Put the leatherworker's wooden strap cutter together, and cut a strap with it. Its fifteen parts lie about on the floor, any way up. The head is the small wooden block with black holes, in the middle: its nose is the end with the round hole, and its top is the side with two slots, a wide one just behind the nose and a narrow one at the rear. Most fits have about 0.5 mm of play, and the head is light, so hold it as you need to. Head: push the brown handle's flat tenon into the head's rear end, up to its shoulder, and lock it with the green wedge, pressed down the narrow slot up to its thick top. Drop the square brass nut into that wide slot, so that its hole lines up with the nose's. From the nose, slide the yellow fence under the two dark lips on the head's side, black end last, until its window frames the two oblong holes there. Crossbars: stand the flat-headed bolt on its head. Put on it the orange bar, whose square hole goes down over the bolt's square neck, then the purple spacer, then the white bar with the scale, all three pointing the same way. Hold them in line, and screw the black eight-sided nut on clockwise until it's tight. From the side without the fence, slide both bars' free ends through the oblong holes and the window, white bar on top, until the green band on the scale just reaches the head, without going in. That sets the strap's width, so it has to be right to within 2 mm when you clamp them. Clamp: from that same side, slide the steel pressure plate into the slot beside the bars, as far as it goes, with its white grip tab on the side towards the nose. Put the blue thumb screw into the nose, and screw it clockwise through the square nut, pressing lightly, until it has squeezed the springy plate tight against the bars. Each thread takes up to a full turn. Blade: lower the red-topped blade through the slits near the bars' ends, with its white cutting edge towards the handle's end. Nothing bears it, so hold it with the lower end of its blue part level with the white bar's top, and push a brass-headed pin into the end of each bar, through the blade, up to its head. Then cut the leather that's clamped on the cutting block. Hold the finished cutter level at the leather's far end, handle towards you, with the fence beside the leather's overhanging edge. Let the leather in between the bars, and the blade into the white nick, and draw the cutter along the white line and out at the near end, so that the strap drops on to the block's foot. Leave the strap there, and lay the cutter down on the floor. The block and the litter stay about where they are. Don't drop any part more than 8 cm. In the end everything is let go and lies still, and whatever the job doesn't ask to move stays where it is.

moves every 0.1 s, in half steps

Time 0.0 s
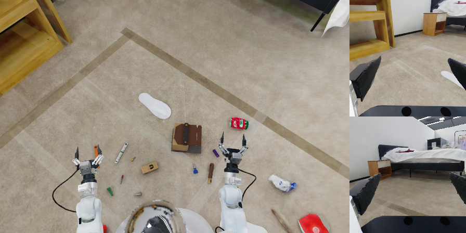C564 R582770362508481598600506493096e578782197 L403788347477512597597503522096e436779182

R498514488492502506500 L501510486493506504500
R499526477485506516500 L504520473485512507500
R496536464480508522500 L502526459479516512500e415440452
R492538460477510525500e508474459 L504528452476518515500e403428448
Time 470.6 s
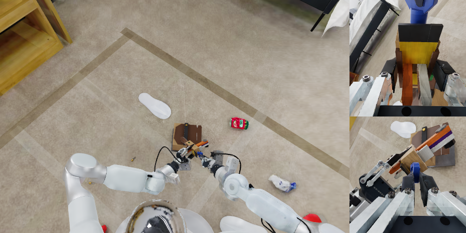C564 R542803339459568560583555495007e638720238 L537816354561532572532574441044e412743303

R501502502466558553493
R501502502481532530493
R501502502497506505493
hold
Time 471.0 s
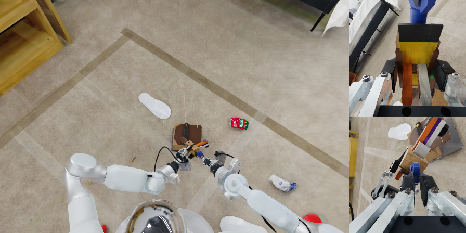C564 R542802339458568560569567473007e638720237 L537816354561532572532574440044e412743303

hold
R501502502487522522493
R501502502474544540493
R501502502472550545493
R501502502472550545493
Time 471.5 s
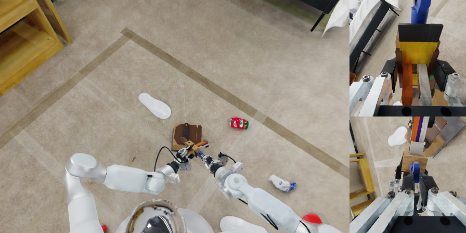C564 R542802339458567561542574448007e638721237 L537816354561532572532574440044e412743303

R501502502482528526493
R501502502495506507493
hold
hold
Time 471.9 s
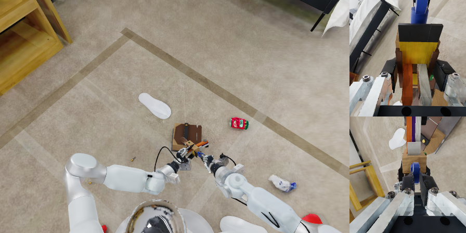C564 R542802340458567562526574438007e638721237 L537816354561532572532574440044e412743303

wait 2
R501502502497506505493
R501502502492514512493
R501502502490516513493
R501502502490516513493
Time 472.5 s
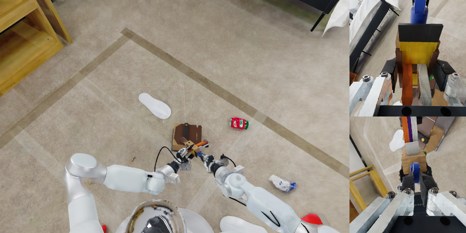C564 R542802340458567562515572432007e637724235 L537816354561532572532574440044e412743303

R501504502490516516493
R500504500490518516493
R502504499490518516493
R500502500490518516493e467580452
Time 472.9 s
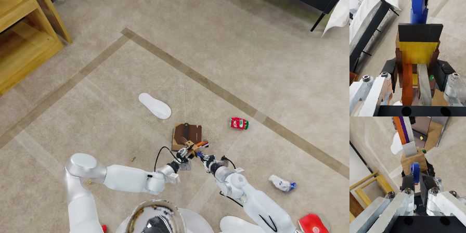C564 R542802340458566562499568427007e633737227 L537816354561532572532574440044e412743303

R500502500489518518493e461580454
R500502500489518518493
R500504500490518516493
R500504500490516516493e457564468
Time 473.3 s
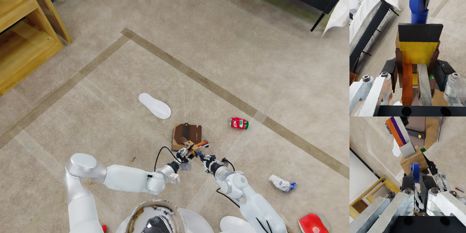C564 R542802340459566563483562423007e627749220 L538816354561532572532574440044e412743303

R500504500493510511493e468546478
R500504500497504505493
hold
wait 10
R502504499495508507493
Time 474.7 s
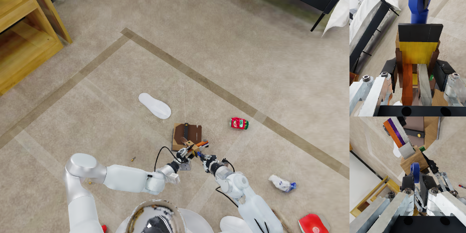C564 R542802340458566563479560423007e624754218 L538816354561532572532574440044e412743303

R502504499489516515493
R500504500487520519493e444564474
R500502500487522519493e438566474
R500502500487522519493
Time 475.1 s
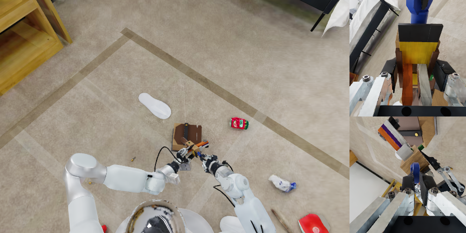C564 R542802340459566563463551422007e615764214 L538816354561532572532573440044e412743303

R500502500487520519493
R500502500489520518493e435554482
R500504500488520520493e425558483
R498504501493512514493
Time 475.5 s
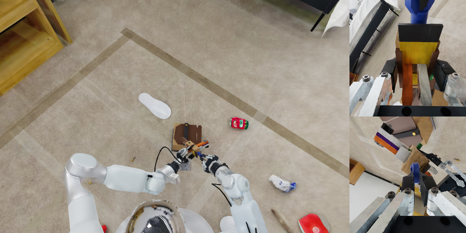C564 R542801340459566563446539425008e603773211 L538816354561532572532574440044e412743303

R498504501497504505493
hold
R499504498
R500504497
R500504497
R499504498
R499504498
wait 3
R502502499495506507493
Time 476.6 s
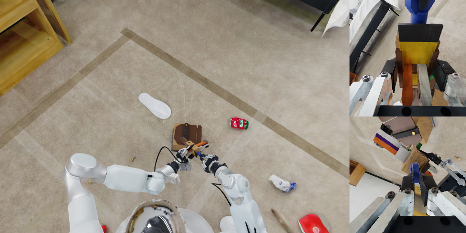C564 R542802341459566563443536426008e600775210 L538816354561532572532574440044e412743303

R502502499492514512493
R500500500490516513493e437540493
R500500500490516513493e425544495 L500496503
R500498503491520518493 L500494506
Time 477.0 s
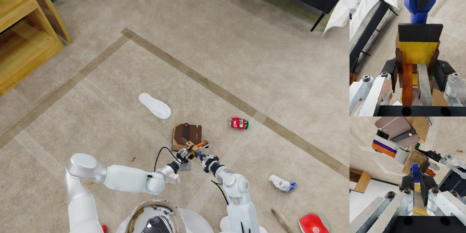C564 R542802340460566563433525430008e590781210 L537816354561532572532573440044e412743303

R500498503491518518493 L501494504
R501498502490516516492 L501494504
R501498502492516515492e371550512 L501496504
R500498503493512511492e403534509 L500496503
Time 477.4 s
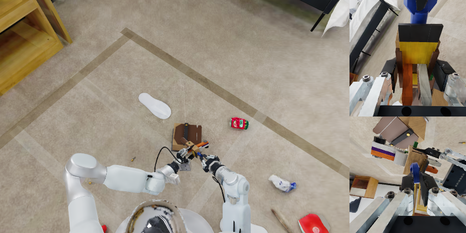C564 R543802340460566563424514437008e576788211 L538816354561532572532573440044e412743303

R500498503498506507492 L498496504
hold
hold
R500504497
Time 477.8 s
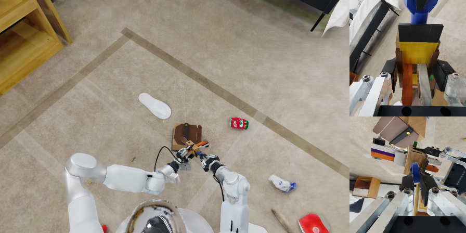C564 R542801341459566564423513438008e570789212 L537815354561532572532574440044e412743303

R502504499
R502504499
R502504499
R502504499
R502504499
R503504497
R503504497
R503504497
R502504499497504503492
R502504499494510505492
R502502499494512508492
R501500502495512512492e431512514
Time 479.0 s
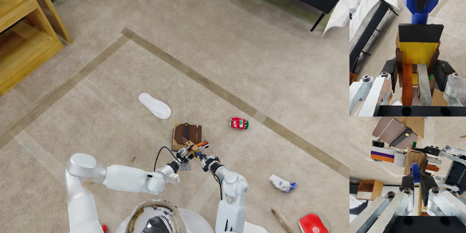C564 R542802341460566563420509441008e563791213 L537816354561532572532573440044e411743303

R503500500493510511492
R501500502493512511492
R503500503497508505492
hold
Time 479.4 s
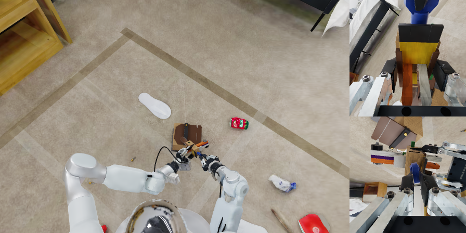C564 R542802341460566564416502446009e551793216 L537816354561532572532574440044e411743303

R504502499
R504502499
R504502499
R504502499
R504502499
R504502499
R504502499
R504502499
R504502499
R504502499
R504502499
R504502499500502500529
R504502499500502500529
R504502499500500500524
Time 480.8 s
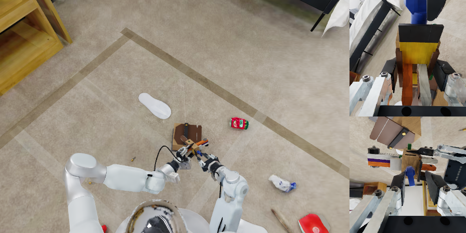C564 R541802340459566563416500445028e551793216 L537815356561531573533574441044e411743303

R510502502500502497509 L502508490
R510496505 L494518492
R507494505 L489520496
R504496502 L493514498
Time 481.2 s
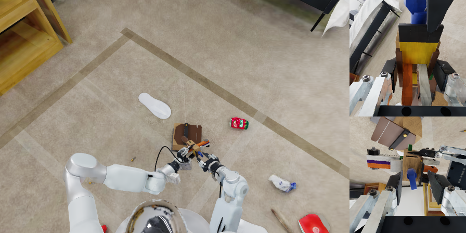C564 R542802340460566563416501446036e551793216 L538814354562531572533574441044e412743303

R503496503 L494510500
R501498502506490492500 L496506501
R498498501511480482500 L497504500
R499502498524456461500e599486474
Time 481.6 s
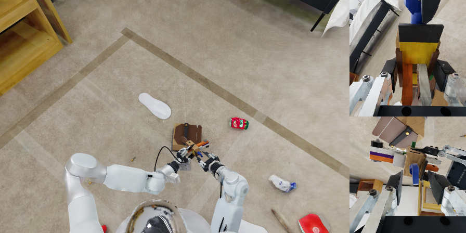C564 R542801341459565564423514437036e556792215 L538815354561532572532574440044e412743303

R497504497538434439500e643474465
R504512492540426429500
R499510493540426432500
R503508495540428432500e633444490
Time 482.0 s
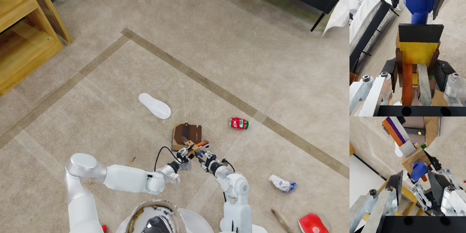C564 R541801341458565563481562424036e582785210 L538815354561532572532574440044e412743303

R502510493540428432500e631436496
R502510490541426431500
R505510493541426431500
R503508495541428431500
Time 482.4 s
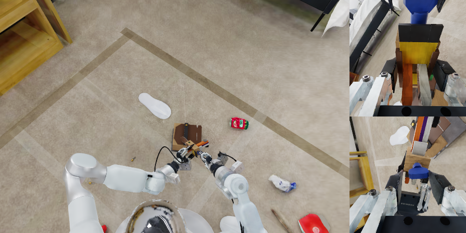C564 R541801340458566562552574457037e605771212 L538815354561532572532574441044e412743303

R502508496540428432500
R498508491538426434500e610394540
R500508494540426432500e613374553
R504508492540426429500
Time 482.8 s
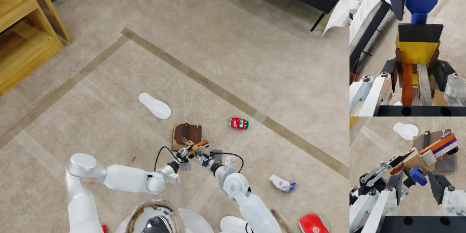C564 R542802340459567561590541516037e624753219 L538815354561532572532574441044e412743303

R502510490540426432500
R499508490522458461500e546416545
R502508493504490489500e522456523
R500504497
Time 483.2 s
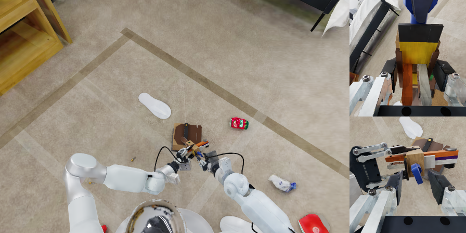C564 R542803339459569560589516542037e633738226 L538815354561532572532574441044e412743303

hold
R500500500515474477500
R500500500531448453500
R503504497518466469463e519448531
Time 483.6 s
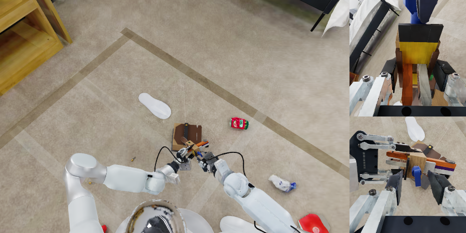C564 R542803339459569560579493561032e635733230 L538815354561532572532574440044e412743303

R502506496501492492463e509474516
R503502500499500498474
R497502497500500500487
R497502497500500500487
